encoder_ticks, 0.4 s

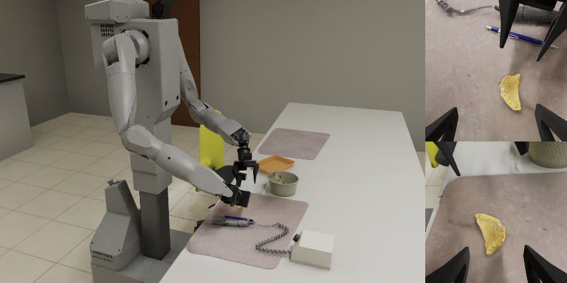R joints -24 -29 28 51 -5 17 80, 577 -221 70, -6 85 -53, 100 3 -6, 52. L joints 18 11 -42 -79 -5 37 35, 569 -120 108, 30 -61 -73, -90 -43 0, 76. Torso joints -152. Base. Camera 1035 -1656 884, -36 87 -34, 92 38 0
1773,1719,2365,2625,1987,2240,2963,52,2258,2177,1572,1148,1994,2471,2441,76,-152,0,0,2048

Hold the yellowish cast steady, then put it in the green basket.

1771,1724,2366,2611,1997,2250,2954,52,2256,2176,1569,1171,1989,2451,2436,76,-152,0,0,2048
